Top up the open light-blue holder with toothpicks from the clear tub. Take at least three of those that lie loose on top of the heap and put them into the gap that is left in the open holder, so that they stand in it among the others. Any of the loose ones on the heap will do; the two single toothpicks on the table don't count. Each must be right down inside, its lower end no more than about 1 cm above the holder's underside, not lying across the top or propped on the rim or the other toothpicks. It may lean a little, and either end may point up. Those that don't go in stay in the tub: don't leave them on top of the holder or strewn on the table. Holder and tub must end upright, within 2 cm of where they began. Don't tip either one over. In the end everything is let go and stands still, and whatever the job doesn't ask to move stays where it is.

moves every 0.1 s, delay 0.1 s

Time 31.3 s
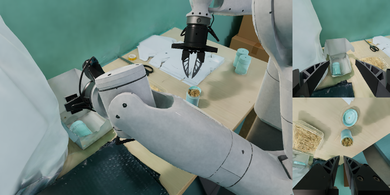C543 R538622407492586450599500484012e621575447 L463601363455557569584500554081e563591292

R496502496509482499500
R496502496508481500500
R496502497508481500500
R495502497509481501500
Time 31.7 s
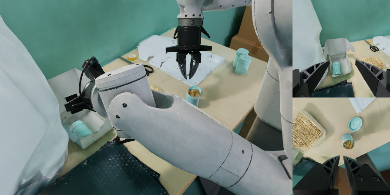C543 R535623406505593462599500513012e608566453 L463601363455557569584500554081e563591292

R496503496509481501500
R496503496508481501500
R496503497507481502500
R496503498507481503500
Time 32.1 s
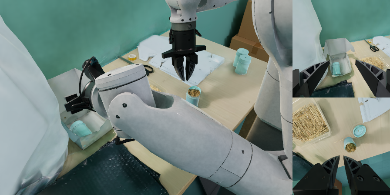C543 R534623404510596474593500537012e599560454 L463601363455557569584500554081e563591292

R496504497507481503500
R496504497506481503500
R496504497505481503500e481480501
R496504498505481503500e482477502
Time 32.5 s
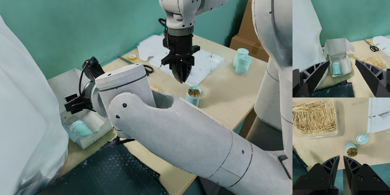C543 R532625403511598485580501561012e592556453 L463601363455557569584500554081e563591292

R497504500506481504500
R498505499505481504500
R498504497504481504500e488482500
R498504497503481504500e487478501
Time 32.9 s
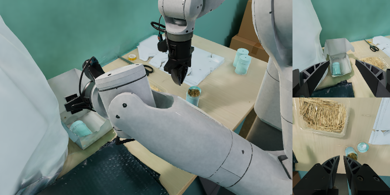C543 R530627402507600494558500582012e586550453 L463601363455557569584500554081e563591292

R499505500503480504500
R500506500503480503500
R499505499502480503500e492486499
R499505498501480504500e492483500
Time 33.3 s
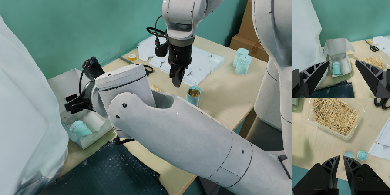C543 R529628402503600499535500594012e583545453 L463601363455557569584500554081e563591292

R500506501502480504500
R501507500502480503500
R500506499501481503500
R500506499500481502500
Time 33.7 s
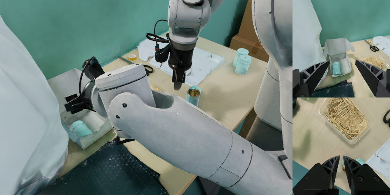C543 R528630401497600501507500600012e582541454 L463601363455557569584500554081e563591292

R502507499500480502500
R502508500500481502500e499493501
R502508500500481501500e497489501
R501507503501480501500
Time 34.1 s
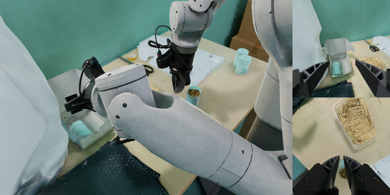C543 R527633401493600498475500597012e582541454 L463601363455557569584500554081e563591292

R501508501500480501500
R502508501499481501500e497492500
R501508501499482501500e493484499
R500508504501481500500
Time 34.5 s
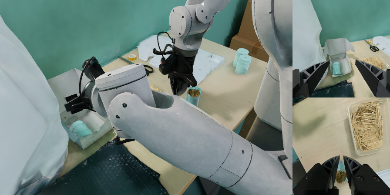C543 R527636400492600495451500587012e581539454 L463601363455557569584500554081e563591292

R502509502501480499500
R501508502501488500500
R501507502501496500500e487480493
R500507501500498500500e485477491
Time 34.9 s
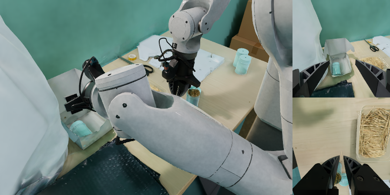C543 R528639400493600494434500575012e578535452 L463601363455557569584500554081e563591292

R500506505501497500500
R501507504
R500505502501499500500e490487492
R500503500e490487492
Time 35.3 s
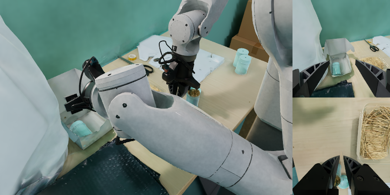C543 R528641400493600494432500573012e575530450 L463601363455557569584500554081e563591292

R500501503
R501501502
hold
hold
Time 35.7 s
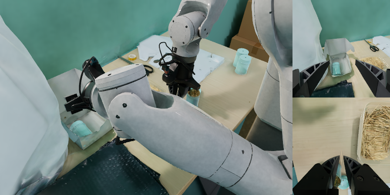C543 R528641400494600495431500573012e572527448 L463601363455557569584500554081e563591292

R500503501
R500505501
R500507501e493493493
R500507501e491491492
R501506503
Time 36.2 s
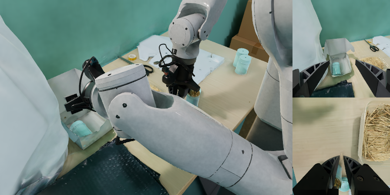C543 R528643400493600494431500573012e571527447 L463601363455557569584500554081e563591292

R501506502
R500506501
R500506501e494495494
R501506500e494494493
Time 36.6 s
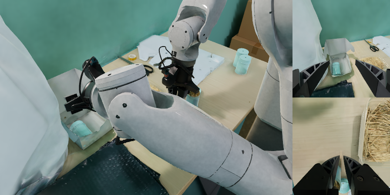C543 R528645401493600494432500573012e570526446 L463601363455557569584500554081e563591292

R501505502
R500506501
R500506501
R501507501499499500500
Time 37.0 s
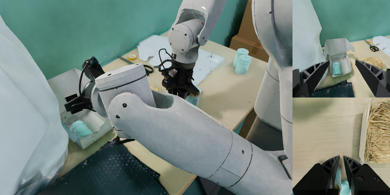C543 R528647401493600495431499573012e568526444 L463601363455557569584500554081e563591292

R501507501
R501507501
R500505501
R500505500
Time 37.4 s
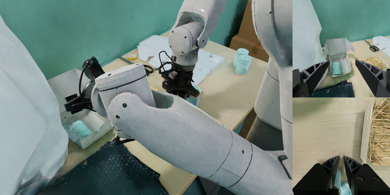C543 R528650401494600494431500572012e568528444 L463601363455557569584500554081e563591292

R500506500
R501507500
R500505501e496500496
R500505501e496500496
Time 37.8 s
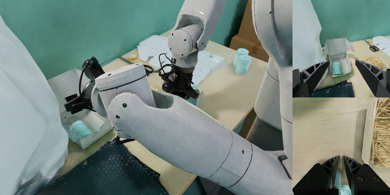C543 R528652401493600493431500572012e567529443 L463601363455557569584500554081e563591292

R500505501
R500505501
R500505500
R500505500
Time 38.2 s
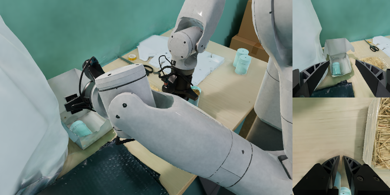C543 R528653401493600494431500572012e566529442 L463601363455557569584500554081e563591292

R501505500
R501505501
R500504501
R500504500
